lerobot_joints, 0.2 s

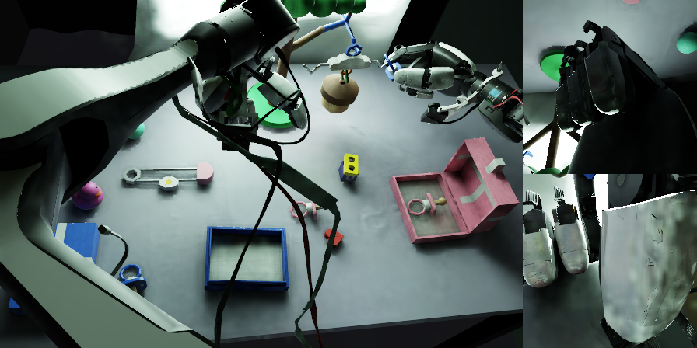R joints -45 -82 119 -21 39 61, 593 -159 147, 5 100 9, -95 2 32, 38, tips 14 103 79, 14 39 84, 21 74 13, 40 72 5, 56 71 -7. L joints 4 -76 75 -153 -80 142, 455 88 146, 7 -76 -65, 47 60 -65, 86, tips 20 -125 81, 23 -14 84, 20 -73 15, 36 -72 4, 53 -71 -8. Camera -5 209 702, 54 -14 -83, -9 -99 11
{"right_j1.pos": -44.5, "right_j2.pos": -82.0, "right_j3.pos": 119.0, "right_j4.pos": -21.4, "right_j5.pos": 38.8, "right_j6.pos": 61.0, "right_grip.pos": 40, "right_thumb_x.pos": 13.7, "right_thumb_y.pos": 103.1, "right_thumb_z.pos": 78.7, "right_index_x.pos": 13.9, "right_index_y.pos": 38.8, "right_index_z.pos": 83.7, "right_middle_x.pos": 21.3, "right_middle_y.pos": 74.4, "right_middle_z.pos": 13.0, "right_ring_x.pos": 39.5, "right_ring_y.pos": 72.0, "right_ring_z.pos": 4.7, "right_little_x.pos": 56.0, "right_little_y.pos": 71.1, "right_little_z.pos": -7.5, "left_j1.pos": 4.2, "left_j2.pos": -76.1, "left_j3.pos": 74.9, "left_j4.pos": -153.1, "left_j5.pos": -79.5, "left_j6.pos": 142.4, "left_grip.pos": 91, "left_thumb_x.pos": 20.0, "left_thumb_y.pos": -125.5, "left_thumb_z.pos": 80.9, "left_index_x.pos": 22.9, "left_index_y.pos": -14.1, "left_index_z.pos": 84.3, "left_middle_x.pos": 19.9, "left_middle_y.pos": -73.1, "left_middle_z.pos": 15.2, "left_ring_x.pos": 36.0, "left_ring_y.pos": -72.4, "left_ring_z.pos": 3.9, "left_little_x.pos": 52.6, "left_little_y.pos": -71.0, "left_little_z.pos": -7.5}

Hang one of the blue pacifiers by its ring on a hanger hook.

{"right_j1.pos": -45.2, "right_j2.pos": -82.7, "right_j3.pos": 119.3, "right_j4.pos": -20.6, "right_j5.pos": 39.1, "right_j6.pos": 60.3, "right_grip.pos": 0, "right_thumb_x.pos": 13.8, "right_thumb_y.pos": 103.2, "right_thumb_z.pos": 78.7, "right_index_x.pos": 13.9, "right_index_y.pos": 38.8, "right_index_z.pos": 83.7, "right_middle_x.pos": 21.3, "right_middle_y.pos": 74.4, "right_middle_z.pos": 13.0, "right_ring_x.pos": 39.5, "right_ring_y.pos": 72.0, "right_ring_z.pos": 4.8, "right_little_x.pos": 56.0, "right_little_y.pos": 71.1, "right_little_z.pos": -7.5, "left_j1.pos": 3.8, "left_j2.pos": -76.2, "left_j3.pos": 75.3, "left_j4.pos": -153.2, "left_j5.pos": -79.8, "left_j6.pos": 142.6, "left_grip.pos": 96, "left_thumb_x.pos": 20.1, "left_thumb_y.pos": -125.1, "left_thumb_z.pos": 80.9, "left_index_x.pos": 23.0, "left_index_y.pos": -14.6, "left_index_z.pos": 84.3, "left_middle_x.pos": 19.9, "left_middle_y.pos": -73.1, "left_middle_z.pos": 15.2, "left_ring_x.pos": 36.0, "left_ring_y.pos": -72.4, "left_ring_z.pos": 3.9, "left_little_x.pos": 52.6, "left_little_y.pos": -71.0, "left_little_z.pos": -7.5}
